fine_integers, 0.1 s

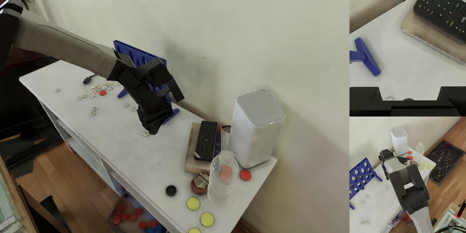R 477 -186 70, 35 -12 -93, -44 -90 -5, 27. Camera 206 -599 585, 49 54 -69, 71 -70 -5
47732,-18623,7030,29707,-7060,5768,2735

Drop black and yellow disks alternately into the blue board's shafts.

48636,-16030,13216,29639,-5982,8897,1957
